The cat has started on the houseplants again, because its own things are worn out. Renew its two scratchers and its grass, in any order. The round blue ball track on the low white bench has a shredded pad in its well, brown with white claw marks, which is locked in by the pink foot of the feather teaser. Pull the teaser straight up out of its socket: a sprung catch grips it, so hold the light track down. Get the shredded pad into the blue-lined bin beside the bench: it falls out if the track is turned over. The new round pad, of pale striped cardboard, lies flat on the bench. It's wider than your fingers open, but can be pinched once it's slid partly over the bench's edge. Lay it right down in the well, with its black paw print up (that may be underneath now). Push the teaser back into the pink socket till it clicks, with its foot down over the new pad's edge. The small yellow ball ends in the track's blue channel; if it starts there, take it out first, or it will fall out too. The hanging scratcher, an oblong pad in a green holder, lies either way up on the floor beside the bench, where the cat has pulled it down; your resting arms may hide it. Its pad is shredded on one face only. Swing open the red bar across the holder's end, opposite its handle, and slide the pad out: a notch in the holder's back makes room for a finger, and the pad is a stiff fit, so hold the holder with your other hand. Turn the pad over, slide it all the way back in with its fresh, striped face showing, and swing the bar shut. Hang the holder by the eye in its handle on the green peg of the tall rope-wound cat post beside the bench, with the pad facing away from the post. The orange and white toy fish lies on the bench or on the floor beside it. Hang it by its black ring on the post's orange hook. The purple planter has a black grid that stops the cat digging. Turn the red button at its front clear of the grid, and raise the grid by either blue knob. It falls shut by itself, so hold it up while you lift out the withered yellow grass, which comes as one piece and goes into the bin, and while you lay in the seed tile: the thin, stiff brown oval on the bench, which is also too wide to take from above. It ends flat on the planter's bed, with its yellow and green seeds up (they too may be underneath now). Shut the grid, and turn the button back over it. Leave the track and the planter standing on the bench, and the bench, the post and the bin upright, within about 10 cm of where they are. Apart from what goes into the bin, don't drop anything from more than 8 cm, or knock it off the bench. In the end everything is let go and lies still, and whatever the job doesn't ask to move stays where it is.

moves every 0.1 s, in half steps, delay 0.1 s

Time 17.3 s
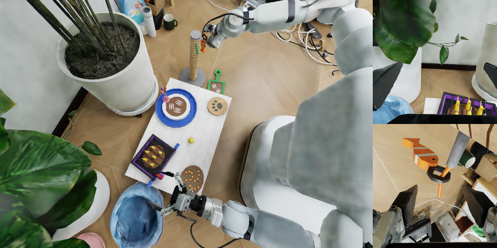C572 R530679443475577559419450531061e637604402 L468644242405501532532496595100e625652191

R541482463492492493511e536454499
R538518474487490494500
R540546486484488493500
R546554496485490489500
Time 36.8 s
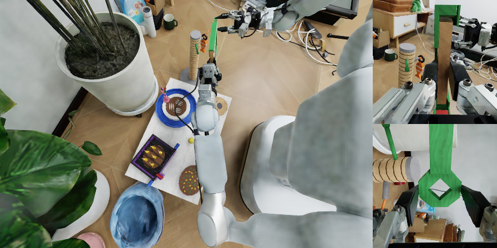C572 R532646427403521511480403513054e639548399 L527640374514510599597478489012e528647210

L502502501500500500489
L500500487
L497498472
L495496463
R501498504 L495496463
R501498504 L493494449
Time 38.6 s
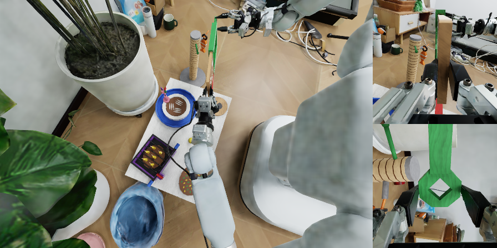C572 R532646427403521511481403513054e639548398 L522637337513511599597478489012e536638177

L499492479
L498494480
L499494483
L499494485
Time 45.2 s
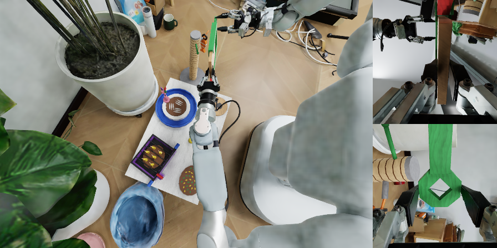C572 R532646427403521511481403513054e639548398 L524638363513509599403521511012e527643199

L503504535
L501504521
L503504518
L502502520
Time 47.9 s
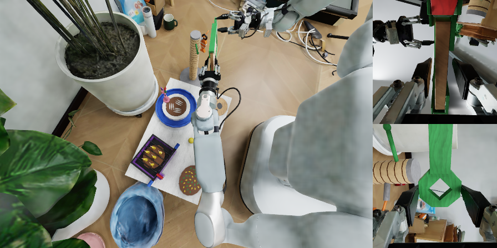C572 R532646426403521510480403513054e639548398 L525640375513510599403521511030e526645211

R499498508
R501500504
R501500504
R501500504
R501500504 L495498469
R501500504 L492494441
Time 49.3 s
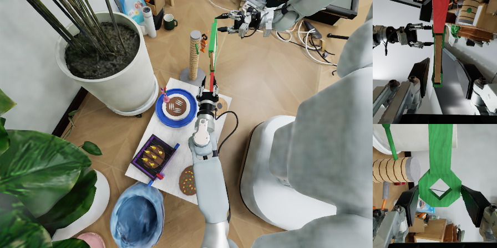C572 R532646426403521510480403513054e639548398 L523644353512510599403521510033e530641189

L512568458
L507548473
L507548473
L509554465
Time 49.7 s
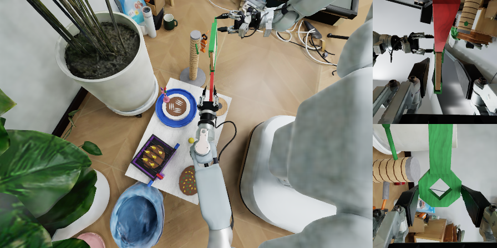C572 R532646426403521510480403513054e639548398 L525654347513509599403521510033e534641183

L512570458
L509548473
L510552482
L511562485
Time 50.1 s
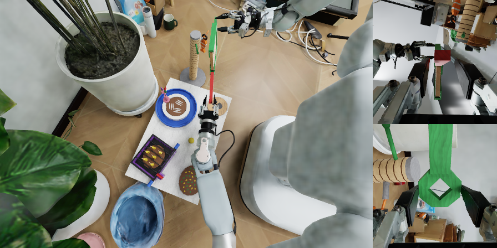C572 R532646426403521511480403513054e639548398 L526664341512509599403521510033e537641179

L516578482e527520500
L512554489e523516501
L504522495499500497475
L498500499500500500475
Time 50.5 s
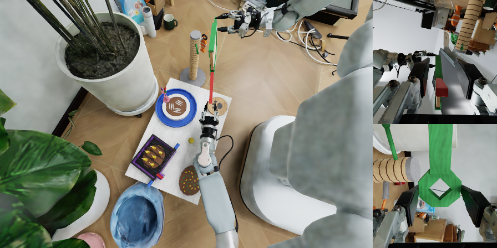C572 R532646426403521511480403513054e639548398 L529676338513510599403521510030e541644179

L498498499502500501482
L498500499500500500495
hold
hold
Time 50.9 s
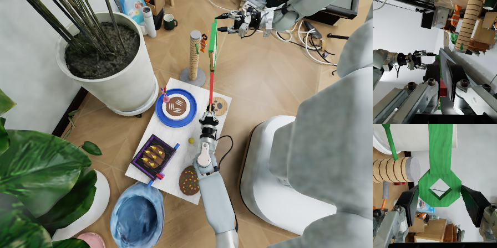C572 R532646426403521511480403513054e639548398 L529676338513510599403521510008e541644179

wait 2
L493460496
L484422493
L475398492
L479398493
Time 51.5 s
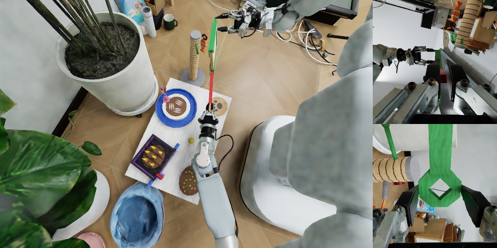C572 R532646427403521511481403513054e639548398 L527667337513511599403522510008e539641176

L481400500
L483400507
L484402522
L484406535
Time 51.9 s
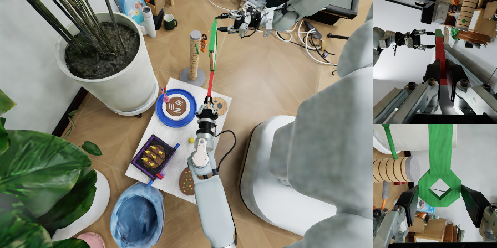C572 R532646427403521511481403513054e639548398 L523648337513511599403522510008e535636175

L489414553
L492420563
L497440566
L498456565e477520570
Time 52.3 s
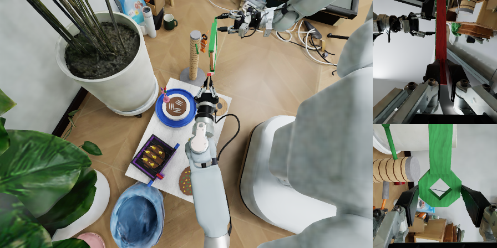C572 R532646427403521511481403513054e639548398 L521632348513511599403522510008e528637185

L499472554e485518558
L498480546
L498488544
L500494538
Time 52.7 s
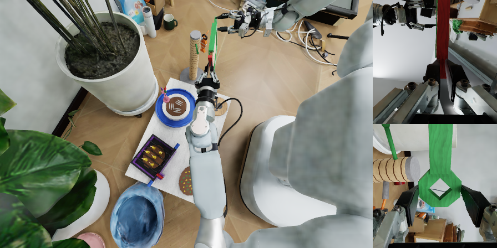C572 R532646427403521511481403513054e639548398 L521626359513510599403522511008e525640197

L502500532
L501502530
L501502530
L497500491
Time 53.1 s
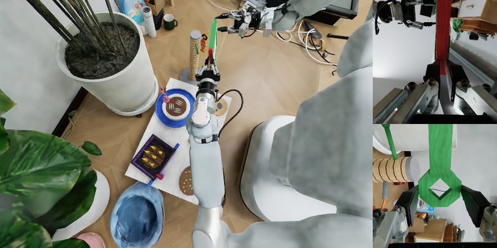C572 R532646427403521511481403513054e639548398 L521625366513510599403521511007e523641202

R499500496 L495498456
L494496448
L499496470
L499496477
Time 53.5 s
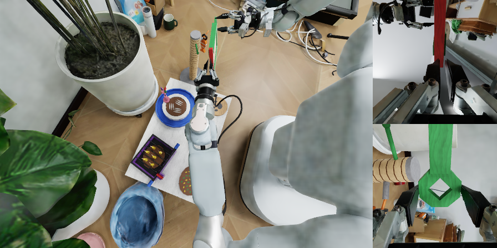C572 R532646426403521510480403513054e639548398 L520625359513511599403521510007e524639197

L500496475
L496496473
L499498479
L499498483
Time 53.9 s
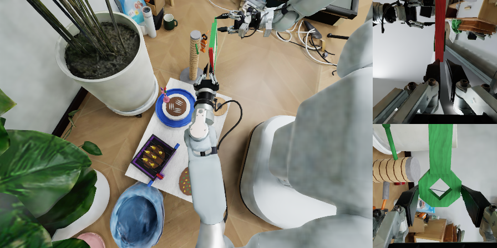C572 R532646426403521511480403513054e639548398 L520624355513510599403521510007e525638192

L501498485
L499498485
L499498485
L498498487
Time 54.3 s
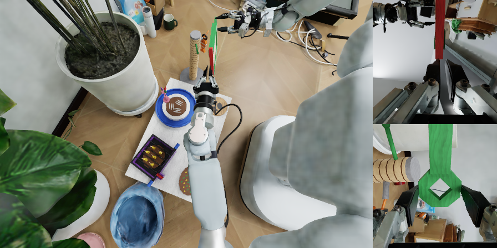C572 R532646426403521511480403513054e639548398 L519624351513510599403521510007e525637190

L501498492
hold
hold
hold
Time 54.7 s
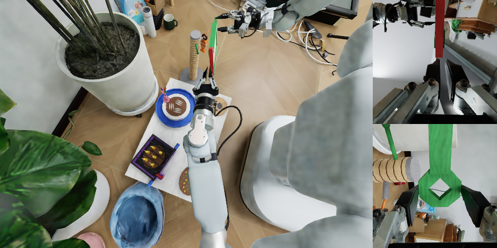C572 R532646427403521511480403513054e639548398 L519624350513510599403521510007e526637188

hold
R525516506501496496490
R549532512500492494490
R563544520501492490490
R545532517502494492490
R542536514503490490490
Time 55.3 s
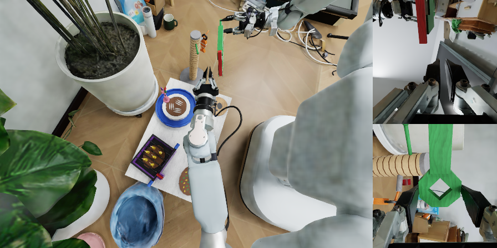C572 R541651428403525505476404512054e638549399 L519624350513510599403521510007e526637188

R549546510502484488490
R557556519503484484490
R535534516501492490490
R528536511504486487490
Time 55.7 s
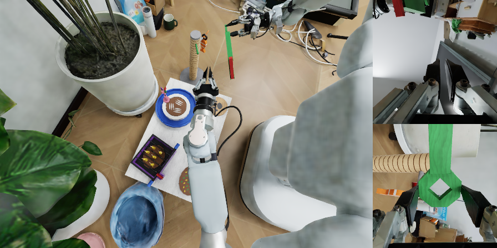C572 R549660430406533496467406508054e638553400 L519624350513510599403521510007e526637188

R534554505507474479490
R527558513511472478490
R515550513515472480490
R501544509517472480490
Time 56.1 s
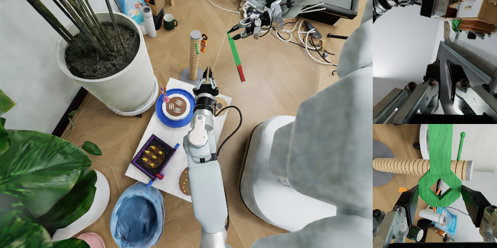C572 R555670430414547481453412495054e639557401 L519624350513510599403521510007e526637188

R494540506518472483490
R485534501521474486490
R479530500523476487490e492512504
R472524495525476489490e488504505
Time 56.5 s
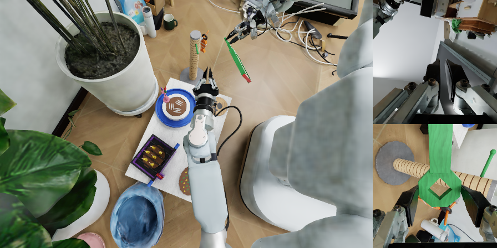C572 R555679430426561472445421473054e640562402 L519624350513510599403521510007e526637188

R473526491527476488490
R471524486528478490490
R466518483532480493490
R465516478533482494490
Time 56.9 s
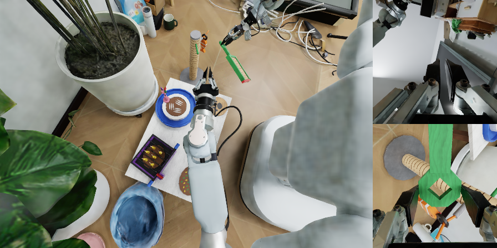C572 R550685429436573475445435448054e639562403 L519624350513510599403521510007e526637188

R463512473533484496490
R461506471534486500490
R462504469535490501490
R467504466537494504490
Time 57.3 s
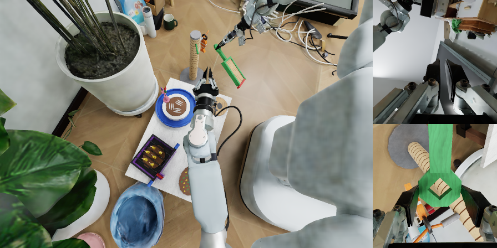C572 R543687427440580490450453428054e637558402 L519624350513510599403521510007e526637188

R468502462536494505490
R471502461534498505490
R467498460534502507490
R468496456532504511490
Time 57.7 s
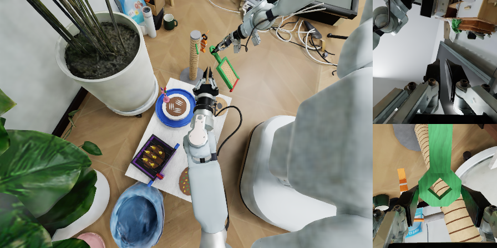C572 R536687423438577512452474416054e637557402 L519624350513510599403521510007e526637188

R471496455532506512490
R473496455532510512490
R473494455529512514490
R473492453526514517490e570660485
